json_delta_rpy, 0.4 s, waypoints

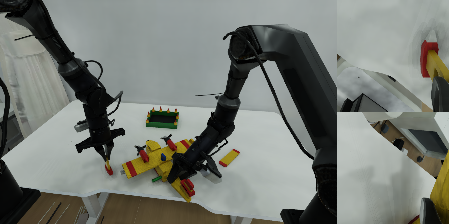R 180 -40 43, -40 58 -71, -41 58 71, 30. L 214 191 86, -2 1 -100, 68 -73 -2, 7. Camera -175 -57 511, 85 9 -52, 11 -99 0

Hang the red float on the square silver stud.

{"right": {"position": {"x": 0.1, "y": 0.1, "z": -0.1}, "rotation": {"roll": 0.0, "pitch": 0.1, "yaw": 0.4}, "grip": 0.00}, "left": {"position": {"x": -39.9, "y": -23.4, "z": 0.2}, "rotation": {"roll": -0.6, "pitch": -0.5, "yaw": -5.3}, "grip": 0.00}}
